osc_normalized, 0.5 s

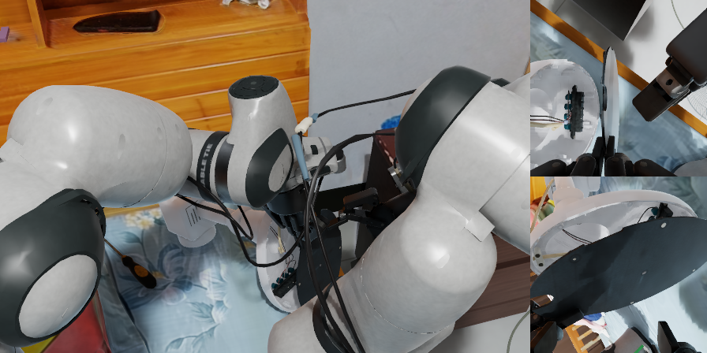R 242 -303 105, 17 85 -49, -48 -36 -80, 89. L 267 -243 121, -3 -24 -97, -85 -50 15, 7. Camera -353 52 915, 69 -25 -68, -34 -94 0

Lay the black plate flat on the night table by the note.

[-0.067, -0.252, 0.280, -0.259, -0.055, 0.043, -1.00, -0.021, -0.027, 0.056, -0.096, 0.076, 0.081, 1.00]
